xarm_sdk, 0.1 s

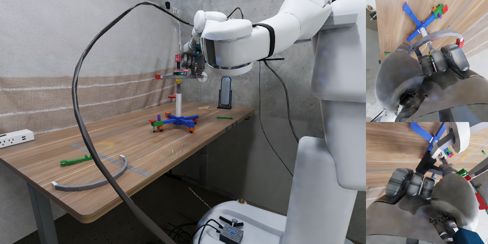R 533 -41 277, 3 45 -89, -91 39 16, 11, tips -45 -152 230, -43 -168 230, -20 -142 134, 1 -143 131, 21 -149 123. L 439 58 279, 8 -4 -100, 93 -36 8, 5, tips -60 157 215, -60 171 216, -32 149 122, -11 151 120, 9 157 112. Camera -16 916 329, 50 -82 -27, -85 -52 0
right.set_servo_cartesian([533.3, -41.2, 276.6, 169.9, 24.6, -117.2])
right.set_gripper_position(95)
right.move_thumb(-44.5, -151.7, 230.1)
right.move_index(-43.3, -168.3, 229.8)
right.move_middle(-19.9, -142.3, 134.2)
right.move_ring(1.2, -142.9, 130.8)
right.move_little(20.9, -148.7, 123.5)
left.set_servo_cartesian([438.6, 57.6, 278.5, 175.2, 0.3, 68.7])
left.set_gripper_position(46)
left.move_thumb(-59.7, 157.3, 214.6)
left.move_index(-59.9, 171.1, 215.5)
left.move_middle(-31.6, 148.8, 122.2)
left.move_ring(-10.7, 150.6, 119.7)
left.move_little(9.0, 156.5, 112.4)

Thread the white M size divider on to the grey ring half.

right.set_gripper_position(0)
right.move_index(-43.2, -168.1, 229.7)
left.set_servo_cartesian([443.5, 55.2, 278.4, 175.3, 0.3, 68.7])
left.set_gripper_position(0)
left.move_thumb(-60.0, 156.8, 214.8)
left.move_index(-59.9, 171.0, 215.5)
